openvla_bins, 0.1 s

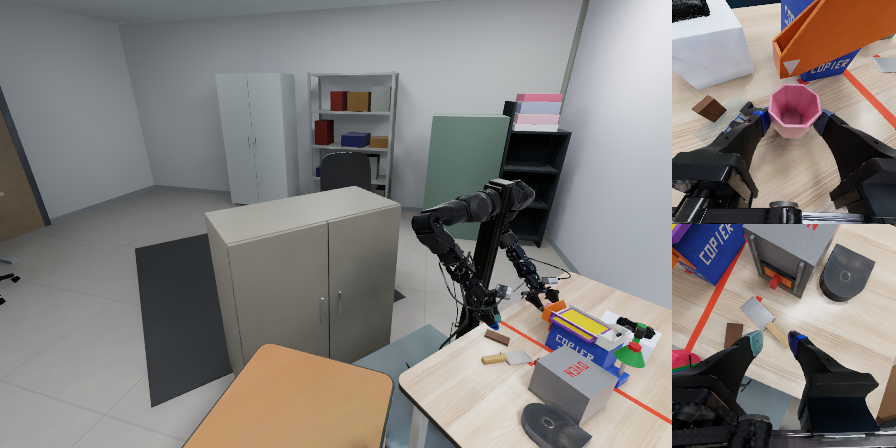R 521 323 1022, 55 84 -4, -55 33 -77, 30. L 849 345 1249, 11 75 -66, -99 2 -15, 50. Camera 843, 0 -92 -39

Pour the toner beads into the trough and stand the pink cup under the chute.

128 128 128 128 128 128 82 129 130 128 127 129 126 117
